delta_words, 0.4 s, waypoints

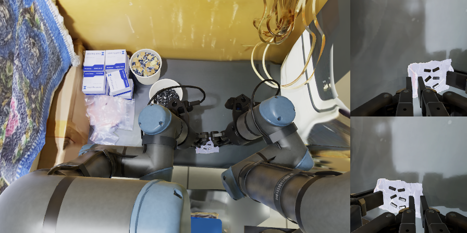R 117 994 245, -38 93 -3, 92 38 5, 9. L 47 994 240, 37 93 2, 93 -37 5, 9. Camera 1014, -2 95 32, 100 2 0

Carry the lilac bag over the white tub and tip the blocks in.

R right 1 up 22 away 1 tipaway 0 close 8 L left 1 up 21 near 1 tipaway 0 close 9
